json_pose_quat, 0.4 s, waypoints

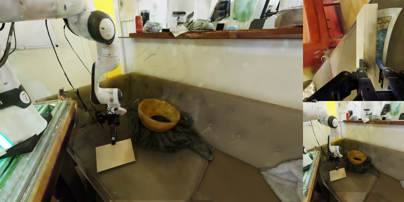R 244 136 68, -16 -86 -48, 0 49 -87, 20. Camera 285 -410 609, 29 83 -48, 94 -34 -2
{"arm": {"position": [0.244, 0.136, 0.068], "rotation": [0.070, -0.038, -0.860, 0.504], "gripper": 0.020}}

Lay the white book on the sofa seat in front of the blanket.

{"arm": {"position": [0.244, 0.142, 0.061], "rotation": [0.072, -0.039, -0.862, 0.500], "gripper": 0.048}}
